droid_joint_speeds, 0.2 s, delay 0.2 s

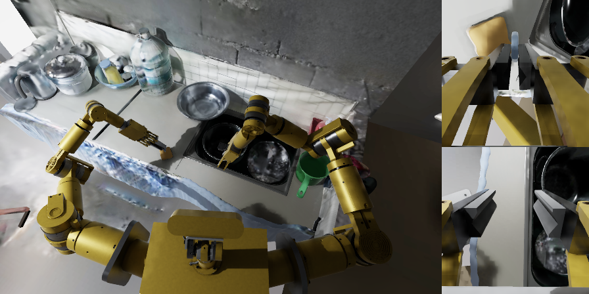R joints 8 90 32 -71 75 108 11, 378 -18 385, 22 24 -94, 93 -34 13, 44. L joints 17 46 -40 -73 -94 87 -46, 523 300 235, 5 -59 -81, 7 -80 59, 7. Camera -154 -31 1330, 54 2 -84, 6 -100 1

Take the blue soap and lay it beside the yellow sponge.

[0.00, 0.00, 0.00, 0.00, 0.00, 0.00, 0.00, 0.52, -0.04, 0.04, 0.03, 0.07, -0.02, 0.03, 0.04, 1.00]
